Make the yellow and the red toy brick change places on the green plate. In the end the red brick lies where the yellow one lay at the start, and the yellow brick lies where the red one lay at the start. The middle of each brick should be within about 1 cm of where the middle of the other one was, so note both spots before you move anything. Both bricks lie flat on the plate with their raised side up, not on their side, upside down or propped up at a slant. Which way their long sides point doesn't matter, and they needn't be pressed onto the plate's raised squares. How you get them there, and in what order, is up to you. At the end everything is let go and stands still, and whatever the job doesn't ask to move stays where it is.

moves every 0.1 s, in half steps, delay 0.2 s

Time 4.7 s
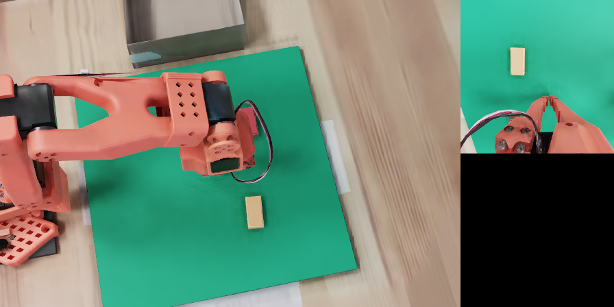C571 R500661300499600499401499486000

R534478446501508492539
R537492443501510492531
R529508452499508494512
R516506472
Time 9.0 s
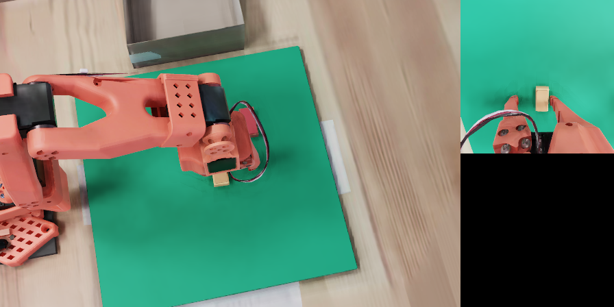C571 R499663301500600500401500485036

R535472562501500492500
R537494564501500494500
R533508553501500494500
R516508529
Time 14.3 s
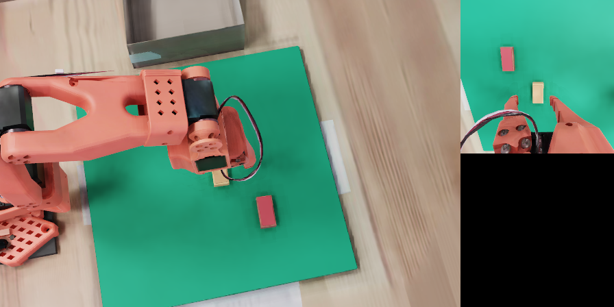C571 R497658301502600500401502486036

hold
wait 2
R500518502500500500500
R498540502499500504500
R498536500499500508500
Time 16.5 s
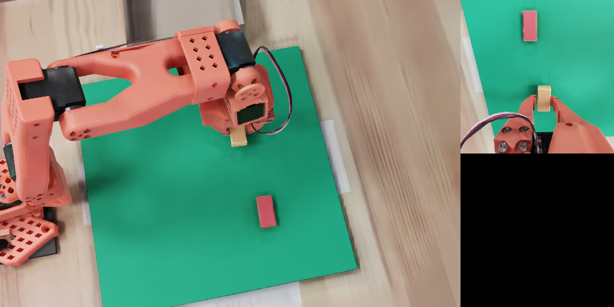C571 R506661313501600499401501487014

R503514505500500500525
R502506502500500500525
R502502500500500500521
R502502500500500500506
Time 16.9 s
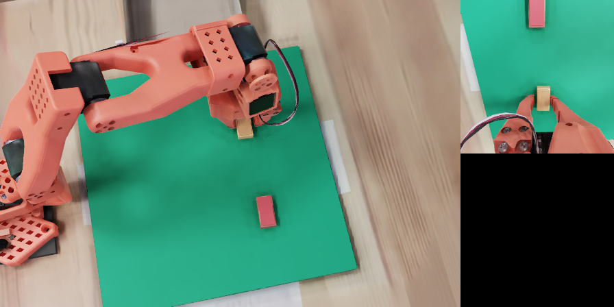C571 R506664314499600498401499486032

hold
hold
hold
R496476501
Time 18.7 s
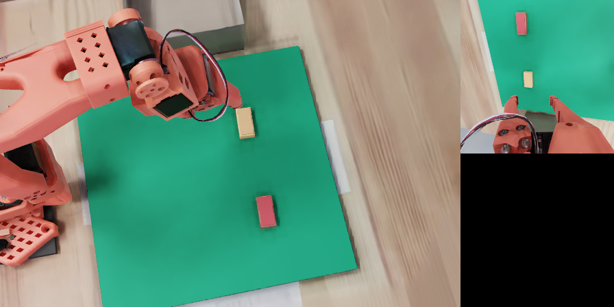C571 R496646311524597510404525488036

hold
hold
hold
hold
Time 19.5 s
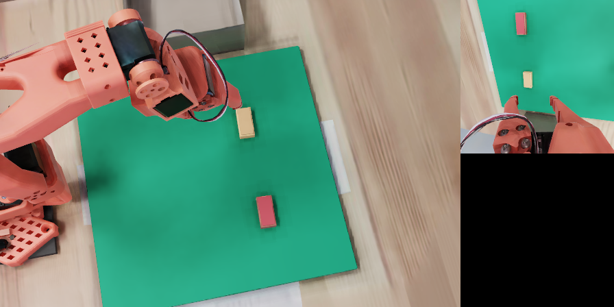C571 R496646311524597509404525488036

hold
hold
hold
hold
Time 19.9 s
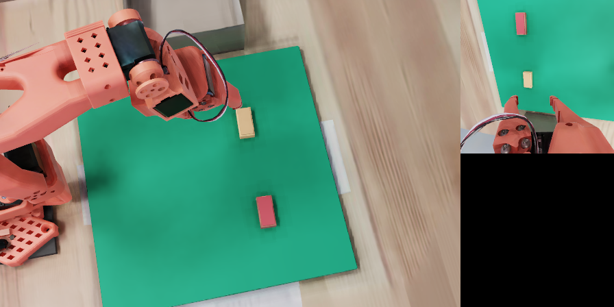C571 R496646311524597509404525488036

done
